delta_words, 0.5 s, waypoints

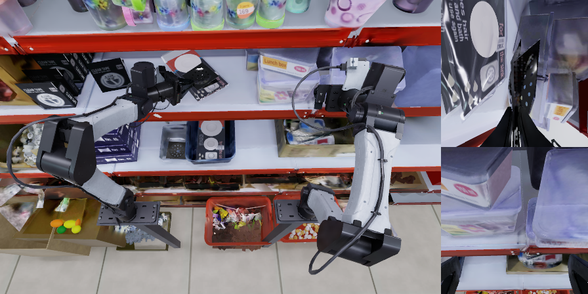R 319 515 471, -2 55 84, 100 2 2, 98. L -120 610 605, 72 32 61, 23 -95 22, 7. Camera 1024, -2 87 49, 100 2 0

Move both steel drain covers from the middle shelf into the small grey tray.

L right 10 down 5 near 151 tipaway 0 close 7
